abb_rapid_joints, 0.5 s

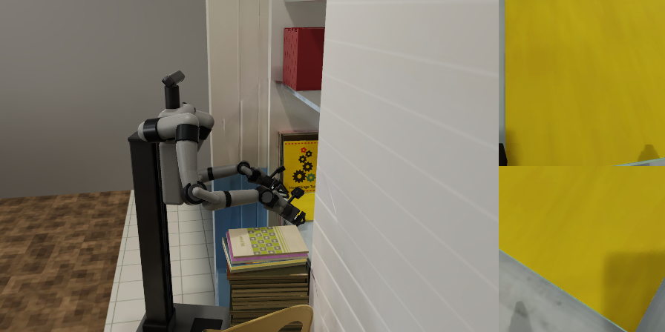R joints -11 29 -30 -100 23 36 -22, 512 -15 23, 44 65 -62, 74 -65 -16, 88. L joints 31 4 2 -133 9 43 -1, 463 202 32, 86 -3 -52, 9 -98 20, 89. Camera 523 -1743 883, -12 93 -34, 99 12 0
T_ROB_R: MoveAbsJ [-10.9,28.6,-30.1,-99.7,22.7,35.6,-21.7], vmax, fine, tool0;
T_ROB_R: g_MoveTo 88.4;
T_ROB_L: MoveAbsJ [31.5,4.2,2.5,-132.8,8.6,43.5,-0.6], vmax, fine, tool0;
T_ROB_L: g_MoveTo 89.2;

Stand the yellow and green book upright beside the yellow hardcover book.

T_ROB_R: MoveAbsJ [-10.8,26.7,-30.9,-97.9,21.7,34.6,-22.1], vmax, fine, tool0;
T_ROB_R: g_MoveTo 90.0;
T_ROB_L: MoveAbsJ [30.6,3.6,1.5,-130.8,7.5,42.8,0.4], vmax, fine, tool0;
T_ROB_L: g_MoveTo 90.0;
